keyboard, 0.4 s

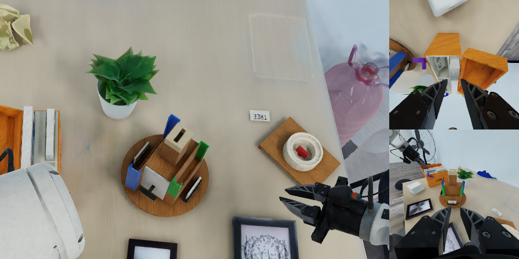R 377 938 364, -75 51 43, 49 -1 87, 20. L -155 987 387, -7 82 57, -99 0 -11, 29. Camera 1170, 17 87 47, 98 -19 0

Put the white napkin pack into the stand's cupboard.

L> f1 s1 z28
